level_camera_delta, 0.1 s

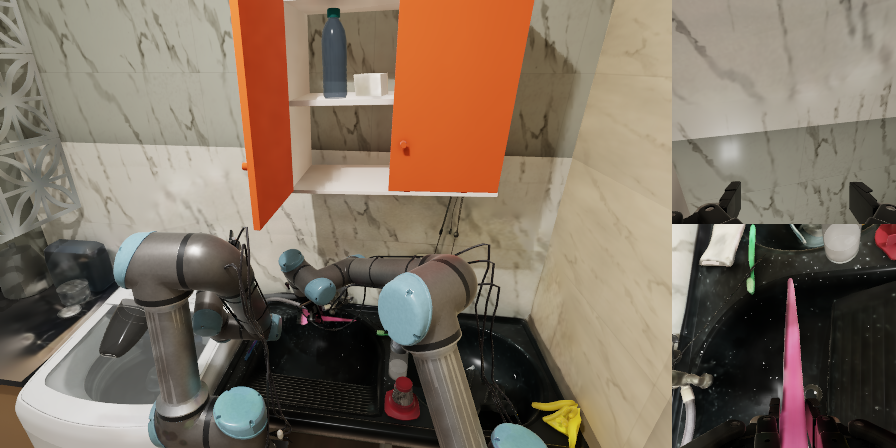R -56 809 1000, 25 92 29, -8 32 -95, 25. L -378 489 1019, -11 -48 87, -99 5 -11, 88. Camera 996, 0 41 91, 100 0 0

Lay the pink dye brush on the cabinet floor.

R516432477512492497476 L500500500
